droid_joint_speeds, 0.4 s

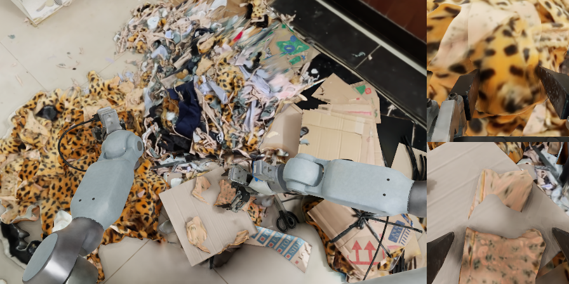R joints -27 50 -53 83 38 -14 -18, 389 6 98, 18 67 -72, 94 -34 -8, 100. L joints 25 -66 25 -47 -67 17 -35, 688 326 94, 64 29 -72, 25 -95 -17, 59. Camera 119 82 1181, 37 -8 -93, -20 -98 0

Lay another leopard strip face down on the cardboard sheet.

[0.07, -0.17, 0.11, 0.31, 0.20, -0.19, -0.03, 0.00, 0.03, 0.21, -0.10, -0.52, -0.13, 0.24, -0.27, 0.56]
